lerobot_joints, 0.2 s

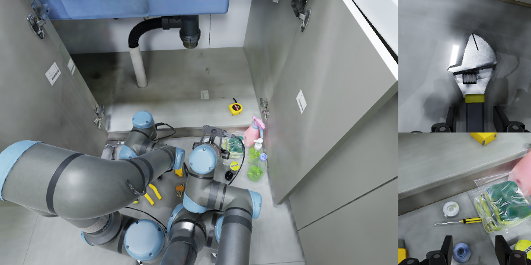R joints 71 -137 155 -144 -90 3, 327 -112 179, 57 -21 -79, -37 -93 -2, 51. L joints 71 -88 139 -140 -90 -32, 377 150 11, -1 0 -100, 23 -97 0, 45. Camera -132 -23 1007, 54 -4 -84, -7 -100 0
{"right_j1.pos": 71.2, "right_j2.pos": -136.9, "right_j3.pos": 155.1, "right_j4.pos": -144.0, "right_j5.pos": -90.2, "right_j6.pos": 3.2, "right_grip.pos": 58, "left_j1.pos": 70.6, "left_j2.pos": -87.5, "left_j3.pos": 139.4, "left_j4.pos": -139.8, "left_j5.pos": -90.1, "left_j6.pos": -32.3, "left_grip.pos": 51}

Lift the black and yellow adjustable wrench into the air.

{"right_j1.pos": 71.2, "right_j2.pos": -136.9, "right_j3.pos": 155.1, "right_j4.pos": -144.0, "right_j5.pos": -90.2, "right_j6.pos": 3.2, "right_grip.pos": 58, "left_j1.pos": 70.6, "left_j2.pos": -88.1, "left_j3.pos": 139.2, "left_j4.pos": -139.3, "left_j5.pos": -90.0, "left_j6.pos": -32.3, "left_grip.pos": 50}
